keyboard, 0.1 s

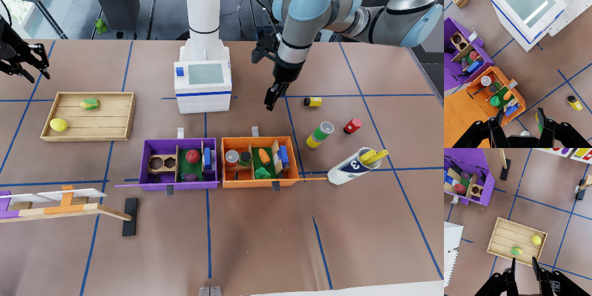R -534 498 465, 0 100 -1, -92 -1 -39, 40. L 205 542 434, 3 100 -8, 61 4 80, 78. Camera 793, 4 90 43, 100 -5 0

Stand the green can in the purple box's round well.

L> d19 f8 s2 k1 e2 l1
